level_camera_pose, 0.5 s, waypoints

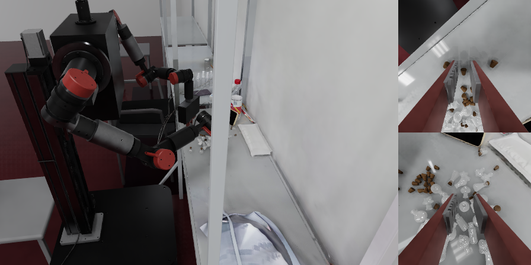R 84 801 1162, 23 74 63, 94 -1 -34, 22. L -46 820 1257, 0 100 0, 45 0 89, 15. Camera 844, 0 56 83, 100 0 0
R521700541523574563594499466022 L489705564500600500545500589015

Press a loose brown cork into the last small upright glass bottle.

R521703541523574563594500466022 L489707564500600500544500590015
